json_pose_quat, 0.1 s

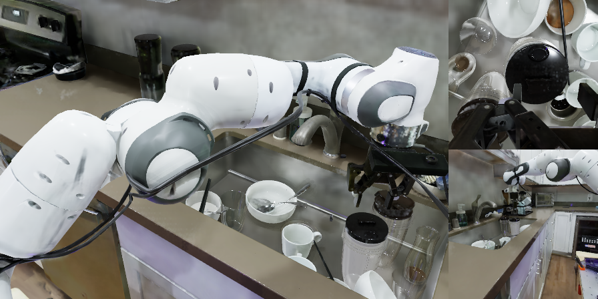R 663 -363 84, -4 1 -100, -53 85 3, 64. Camera -41 -471 623, 68 50 -53, 60 -80 0
{"arm": {"position": [0.663, -0.363, 0.084], "rotation": [0.019, 0.274, -0.961, -0.010], "gripper": 0.064}}

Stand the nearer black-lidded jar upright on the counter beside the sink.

{"arm": {"position": [0.669, -0.366, 0.076], "rotation": [0.006, 0.279, -0.960, -0.013]}}
